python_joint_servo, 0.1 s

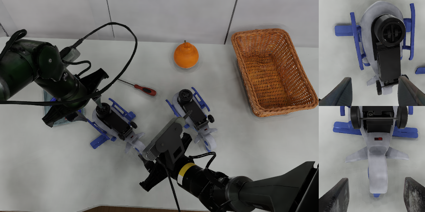R joints 55 112 -34 4 -39 -1, 251 44 93, 48 66 -57, 81 -59 0, 43. L joints -17 93 -66 -9 59 -57, 311 185 183, 9 -20 -98, 71 -67 20, 41. Camera 16 0 761, 48 4 -88, 7 -100 0
right.servo_j([0.967, 1.959, -0.599, 0.071, -0.686, -0.011])
right.gripper.move(0.043)
left.servo_j([-0.294, 1.616, -1.148, -0.151, 1.024, -1.000])
left.gripper.move(0.041)

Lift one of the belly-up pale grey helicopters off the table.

right.servo_j([0.964, 1.968, -0.606, 0.069, -0.688, -0.011])
left.gripper.move(0.042)
